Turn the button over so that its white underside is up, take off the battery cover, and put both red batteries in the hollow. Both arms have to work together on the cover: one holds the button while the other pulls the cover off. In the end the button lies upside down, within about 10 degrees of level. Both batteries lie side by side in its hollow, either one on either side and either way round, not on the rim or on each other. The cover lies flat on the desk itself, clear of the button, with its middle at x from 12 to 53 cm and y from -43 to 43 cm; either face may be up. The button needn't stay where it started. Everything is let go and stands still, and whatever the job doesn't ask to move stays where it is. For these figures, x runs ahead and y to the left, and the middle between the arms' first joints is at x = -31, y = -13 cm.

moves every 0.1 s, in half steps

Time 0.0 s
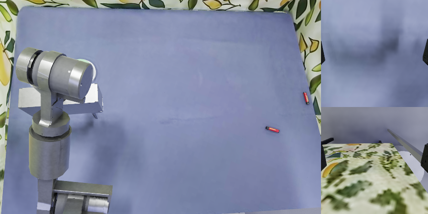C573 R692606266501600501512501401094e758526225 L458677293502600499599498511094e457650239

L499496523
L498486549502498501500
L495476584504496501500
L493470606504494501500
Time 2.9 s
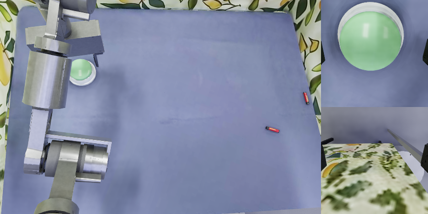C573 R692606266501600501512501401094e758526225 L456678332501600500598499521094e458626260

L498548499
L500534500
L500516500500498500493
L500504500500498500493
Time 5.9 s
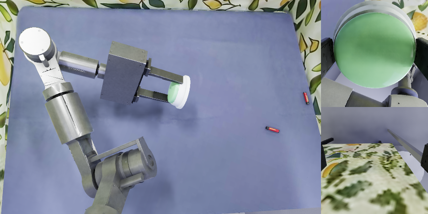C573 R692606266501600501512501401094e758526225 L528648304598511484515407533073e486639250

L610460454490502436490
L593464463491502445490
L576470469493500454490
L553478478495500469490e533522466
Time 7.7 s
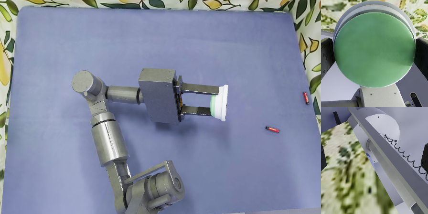C573 R693651234458585468482457411094e771551205 L549640296593466485475412540073e500647239

R475626327458552527500e514570385
R462600342466550523500e504562390
R460576356470544516500e496544403
R464550385476532510500e493530425
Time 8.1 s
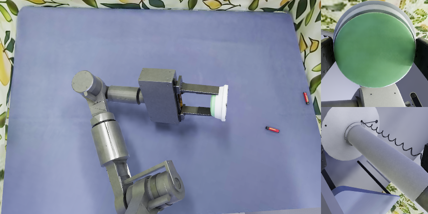C573 R685670202435569467465435433094e772562185 L549640296593466485475412540073e500647239

R477526430486518506500e495518455
R491510474495508503500e497506482
R499502496
hold
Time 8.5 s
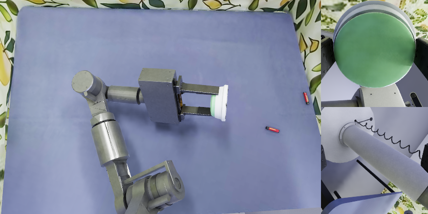C573 R683673196432566468462431438094e772564179 L549640296593466485475412540073e500647239

hold
hold
R487504500501504502500e498508491
R454510499507514511500e492530456
R412516501515526519500e480560413
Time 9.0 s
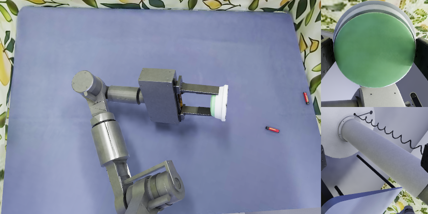C573 R677674196427564476461432438094e770569173 L549640296593466485475412540073e500647239

R371516511521538527500e463592380
R341510529524544532500e443620370
R321494546524546537500e424638377
R318476558524544537500e410644396
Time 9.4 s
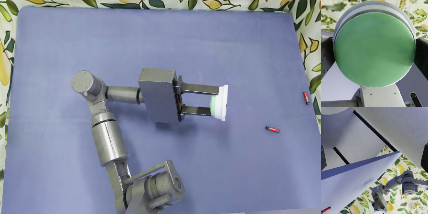C573 R643675202412546511458433439094e759592149 L549640296593466485475412540073e500647239

R336464559517538532500e407632420
R369460552513528527500e419608449
R421470535510516516500e447566474
R469486514502506507500e478526489
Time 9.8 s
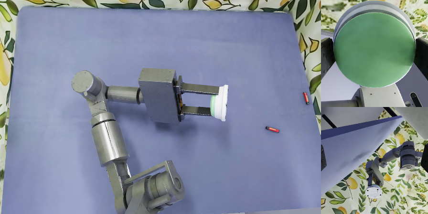C573 R620669211409529529458431440094e745611139 L549640296593466485475412540073e500647239

R493498502
hold
hold
hold
R498498514502504501500e492508498
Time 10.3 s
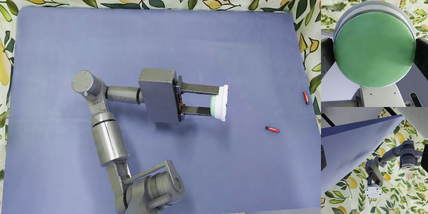C573 R620668211409529530459431440094e743613138 L549640296593466485475412540073e500647239

R488496553505516504500e476534495
R478494602508528507500e451568496
R468488641507538511500e427600501
R462480668506546514500e404622513
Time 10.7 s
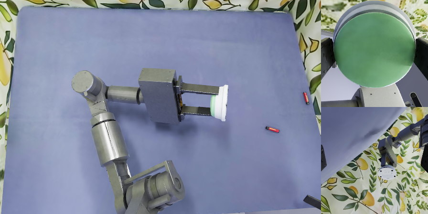C573 R615667235417522551449432447094e732628139 L549640296593466485475412540073e500647239

R453472676504546520500e384636530
R440464672499542523500e369640552
R420454660495534524500e358634576
R396442636491522524500e347620592
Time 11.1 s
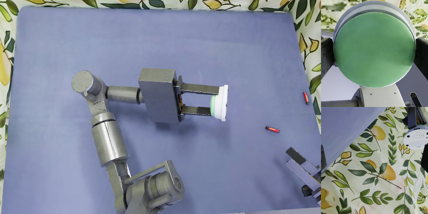C573 R601660269432513572447423464094e705655150 L549640296593466485475412540073e500647239

R374432606488510526500e345598604
R366420578489500522500e354574609
R365414551493492517500e368552604
R377418526496486513500e389532590
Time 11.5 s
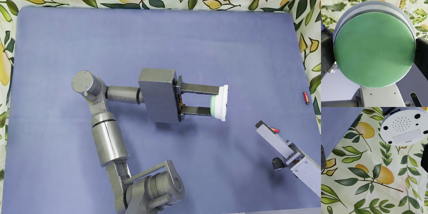C573 R574645284430508571459414469094e677669170 L549640296593466485475412540073e500647239

R405432511497486510500e417516569
R443456502498492506500e450508541
R477480499e480502517
R496496501
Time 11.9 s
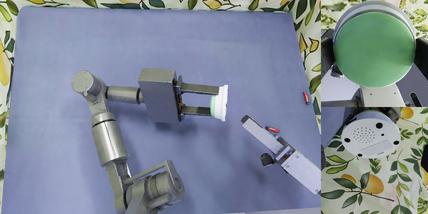C573 R564637284426506567464413468094e667671179 L549640296593466485475412540073e501647239

hold
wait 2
L500498500475508505490
L500500500452518508490
L500500500438522511490
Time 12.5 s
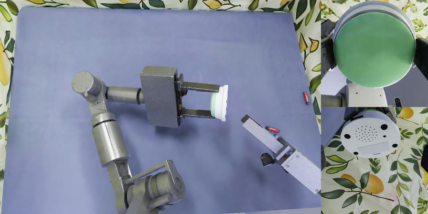C573 R564637284426506567464413468094e667671179 L549640296593466485483424563073e501647238

L500500500429526512490e489508495
L500500500425528513490e485512493
L499500502421528512490
L500502500419528513490
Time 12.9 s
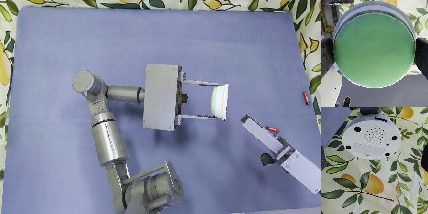C573 R564637284426506567464413468094e667671179 L549640296593466485506472596073e500648238

L500500500418530515490
L502500501419530513490e491508495
L501500502419528513490e486512492
L501502498423528512490
